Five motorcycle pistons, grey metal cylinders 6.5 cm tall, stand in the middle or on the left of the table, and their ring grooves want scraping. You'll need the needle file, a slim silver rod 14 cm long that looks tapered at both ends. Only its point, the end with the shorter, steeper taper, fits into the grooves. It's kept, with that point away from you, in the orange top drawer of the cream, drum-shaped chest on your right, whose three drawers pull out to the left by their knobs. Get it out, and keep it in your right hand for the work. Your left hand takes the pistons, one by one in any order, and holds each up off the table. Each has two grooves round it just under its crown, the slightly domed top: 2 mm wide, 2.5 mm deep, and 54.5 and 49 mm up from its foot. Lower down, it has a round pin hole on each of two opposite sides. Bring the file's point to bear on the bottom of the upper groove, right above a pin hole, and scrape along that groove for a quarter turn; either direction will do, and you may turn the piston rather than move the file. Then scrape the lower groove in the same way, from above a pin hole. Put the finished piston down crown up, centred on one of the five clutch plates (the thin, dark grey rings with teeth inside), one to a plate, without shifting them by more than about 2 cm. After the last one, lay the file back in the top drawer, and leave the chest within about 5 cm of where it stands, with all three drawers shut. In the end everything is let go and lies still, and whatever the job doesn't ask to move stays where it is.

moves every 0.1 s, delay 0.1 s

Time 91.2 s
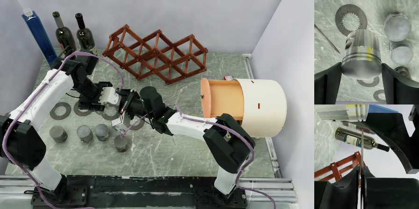C558 R465683375413526542469405495002 L447692367534594508479516403059

L502496501
L501496501
L500496502
L500497502
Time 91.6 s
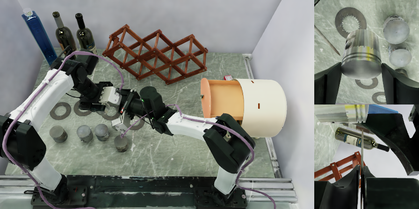C558 R465683375413526542469405495002 L448691367535593507481515403059

L500497502
L500497501
L500497501
L500498501
L500498500
L500498500
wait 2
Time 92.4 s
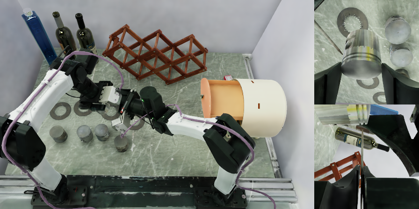C558 R465683375413526542469405495002 L448691367536593509481517403059

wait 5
L500502499
L501502498
L502503497
L503503497499501500490
L502504497
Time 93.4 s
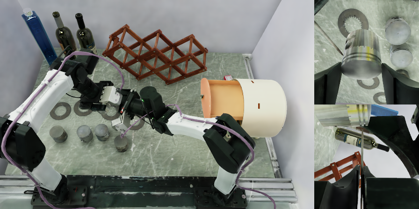C558 R465683375413526542469405495002 L449690367536593509480517403059

L501504496
L500504497
L500504497
L499504497
L499504497
L499504497
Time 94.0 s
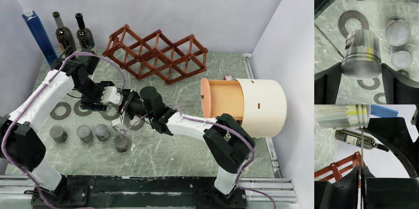C558 R465683375413526542469405495002 L450690367536593509480517404059

L499503497
L500501498
hold
hold
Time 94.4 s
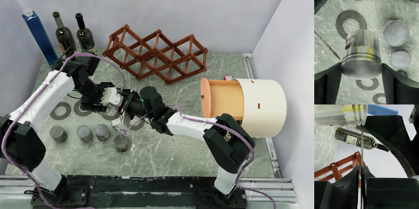C558 R465683375413526542469405495002 L450691366536593508480516403059

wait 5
L500500501502505501490
L501499503504510501490
L501499505506514502490
L501499506507517502490
L501499506507517502490
L501499505507516502490
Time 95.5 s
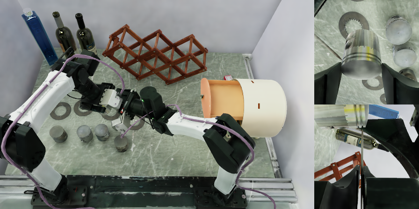C558 R465684375413526542469405495002 L450691367536593508470519407059

L501498504506513502490
L500497504505510501490
L500496504504509501490
L500496504504509501490
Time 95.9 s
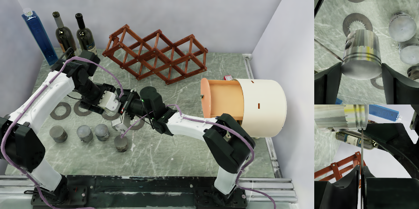C558 R465684375413526542469405495002 L450691367536593508460523411059

L500497504504509501490
L500497504504509501490
L500498503503505501490
L499498502501501501490
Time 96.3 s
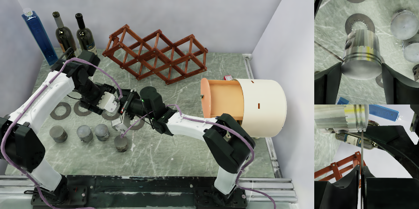C558 R465684375413526542469405495002 L451691368536593508455525414059

L499498502
L499498502
L499498502
L499498502
L499498502
L499498502
L499498502
L499498502
L499498502
L499499502
hold
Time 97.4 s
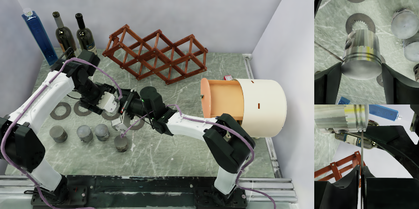C558 R465683375413525542470405495002 L451690368536593508454525415059

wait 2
L500501502499498500490
L502502502498496499490
L502502503496489499490
R500503500 L502503503493483498490
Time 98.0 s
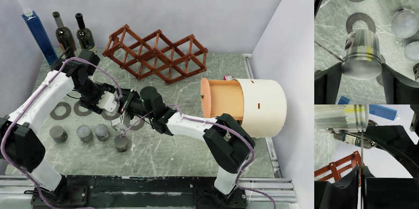C558 R465683375413525542470405494002 L451690368536593508456525414059

R500503500 L501501504490474497490
R500503500 L500500505488468496490
R500502500 L500500505486463496490
R500503499 L500501505486461495490
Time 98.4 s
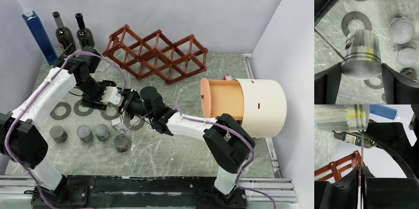C558 R465683376413525543470405494002 L451690368535593508476517405059

R500503499 L501503505485459495490
R500503499 L501504505485458495490
R499502499 L500504506485457495490
L499503507485456495490
